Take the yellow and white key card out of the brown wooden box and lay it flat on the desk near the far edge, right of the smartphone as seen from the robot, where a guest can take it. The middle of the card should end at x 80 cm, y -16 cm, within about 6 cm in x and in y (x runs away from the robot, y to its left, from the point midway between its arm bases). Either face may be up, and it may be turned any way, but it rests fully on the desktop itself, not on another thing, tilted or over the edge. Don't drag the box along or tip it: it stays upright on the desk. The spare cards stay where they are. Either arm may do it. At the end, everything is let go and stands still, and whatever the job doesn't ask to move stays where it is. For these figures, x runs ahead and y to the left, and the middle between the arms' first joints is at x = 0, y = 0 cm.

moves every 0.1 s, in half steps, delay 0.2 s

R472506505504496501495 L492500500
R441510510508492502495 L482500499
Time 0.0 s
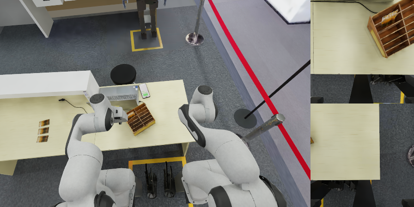C560 R553733361498600499600502509078e564645248 L428733348503600497599498511078e439645235

R413516513510488503500 L474500497
R421520509507490504500 L474500497
R417526508507492504500 L462500495
R416530510509492505500 L452500495
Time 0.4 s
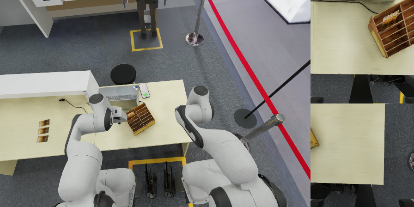C560 R544733363498600503599502514072e564644249 L426733348503600497599497512078e439645235

R407530511509490507500 L440500493
R423528507507492506500 L447500496
R421528509507492506500 L445502495
R418528512509492505500 L443502496
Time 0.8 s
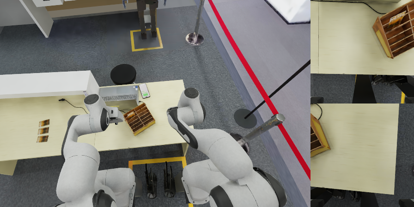C560 R532735364496600508598502521072e564643252 L420732347503600497599497512078e439645235

R407530513509492505500 L437502497
R421528509507494504500 L447504497
R418528510505492505500 L449504498
R415526515507492506500 L450506500
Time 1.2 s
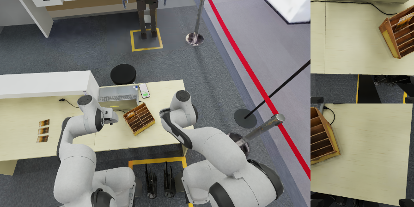C560 R521738366494599514597502526072e563642257 L413732346503600498599497512078e439645236

R403526519509490507500 L446506499
R418524517505492505500 L452506501
R415526515505492505500 L458506503
R412528519505492505500 L462506502
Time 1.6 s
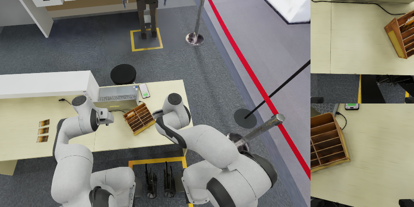C560 R509740368491598519595502532072e561640263 L407732345503600498599497512078e439644237

R403530520507490506500 L462508502
R418526517505492504500 L468508501
R416530518505492504500 L474508503
R413530521507492504500 L482506503
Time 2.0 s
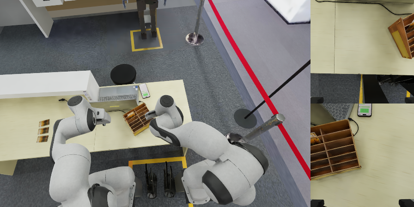C560 R497743369488597523593503537072e557639270 L403732345503600497599497512078e439644238

R404532523510490503500 L486506504
R422530520508492502500 L487506503
R419534521507492504500 L487506503
R418534527507490504500 L489506503
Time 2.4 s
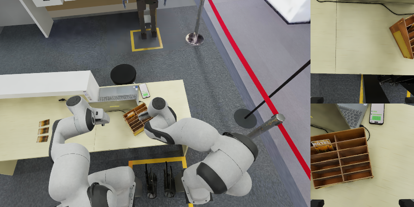C560 R485745371485595527591502542072e553639278 L402732345503600497599497512078e438644238

R411536529509490505500 L493504502
R426532527505492504500 L496502501
R422538526505492504500
R419540529507490504500
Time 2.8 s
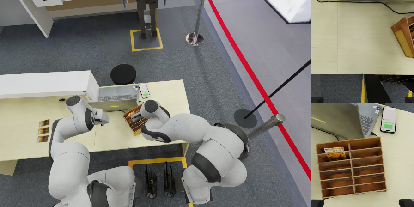C560 R474749373482593531588501548072e549640288 L400733345503600496599498511078e438643240

R413542529509490505500
R422540526505492505500
R431542524505492505500
R441542525503494505500
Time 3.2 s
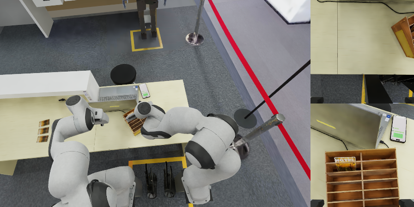C560 R463752376480591535585499552072e545642298 L400733345502600496599498511078e438643240

R448540523503494505500
R455538519503494503500
R462532516503496503500
R467528514
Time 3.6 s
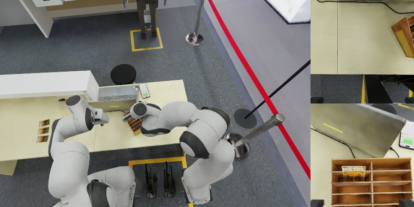C560 R457757379477590536583499555072e541646306 L400733345503600496599498511078e438643240

R472524511501498502500
R474522511501496502500
R474522509
R476522510503496503500
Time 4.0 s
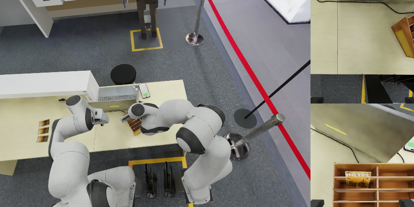C560 R453759380476590537582498557072e539648310 L400733345503600496599498511078e438643240

R481520509
R486518506
R488514505
R491512504
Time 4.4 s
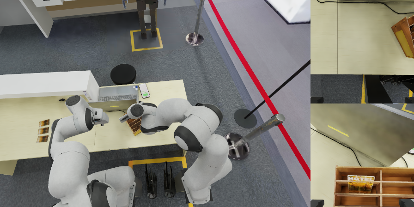C560 R451760381475589538581498558072e538649311 L400733345502600497599498511078e438643240

R491510502
R493510502
R493510502
R496508501
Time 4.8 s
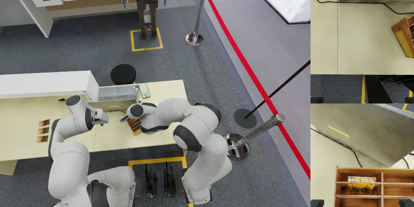C560 R451761381475589538581498558072e537650312 L400733345502600497599498511078e438643240

R498504501
hold
hold
hold
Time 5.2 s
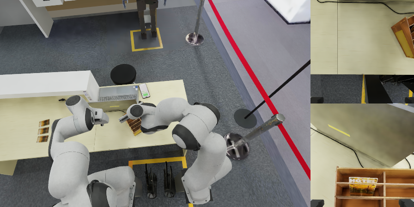C560 R450762381474589538581499558072e536650314 L400733345502600497599498511078e438643240

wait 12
R494522513496502499500
R486546527494504498500
R483554532495504496500
R477566537493504496500
R474568534493504496500
R474564532493504496500
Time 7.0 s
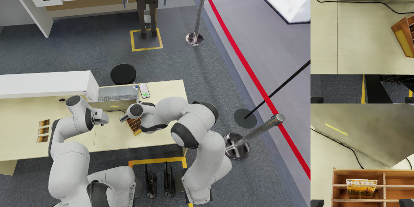C560 R450766384475590537582499557072e534653317 L400733345503600497599498511078e438643240

R477556529495504496500
R480548528497502497500
R484534520
R484530518
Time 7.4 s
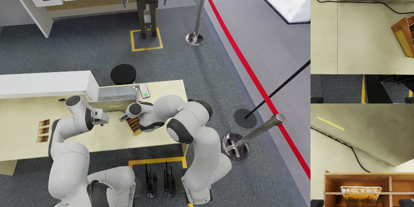C560 R447774387476591534583501556072e531657322 L400733345503600497599498511078e438643240

R487526515
R487528515
R487528515
R488528513
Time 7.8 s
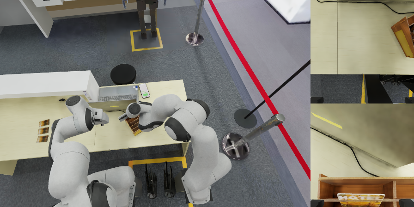C560 R446776388476591534583500556072e529660324 L400733345503600497599498511078e438643240

R488528513
R490522512
R491518510
R491514510498502499495
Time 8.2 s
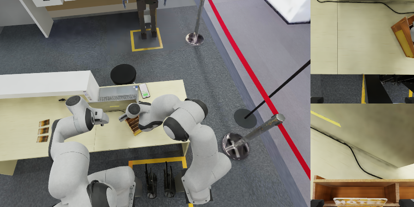C560 R446779389477591534583500556072e528661325 L400733345503600497599498511078e438643240

R492512508500502500495
R492510508498502499495
R492510506498502499495
R494510507498502499495
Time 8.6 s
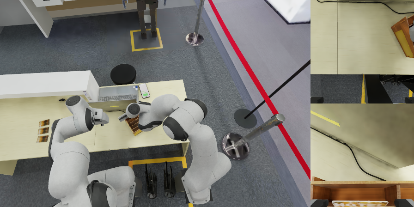C560 R446779389477591534583500556065e528662326 L400733345503600497599498511078e438643240

R495508505498502499495
R498506501498502499495
R498502499501500498495
R501502498501500498495
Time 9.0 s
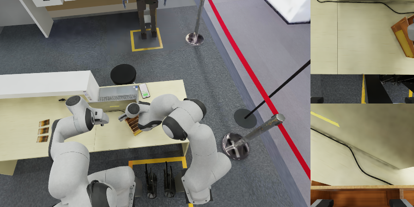C560 R445780390477591534583500556053e527663326 L400733345503600497599498511078e438643240

R501502498501500498495
R501502498500500500508
hold
hold
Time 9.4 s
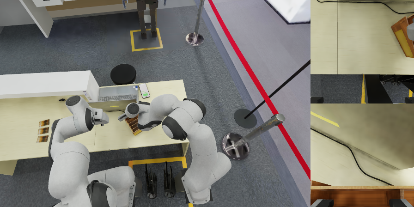C560 R445780390477591534583500556053e527663326 L400733345503600497599498511078e438643240

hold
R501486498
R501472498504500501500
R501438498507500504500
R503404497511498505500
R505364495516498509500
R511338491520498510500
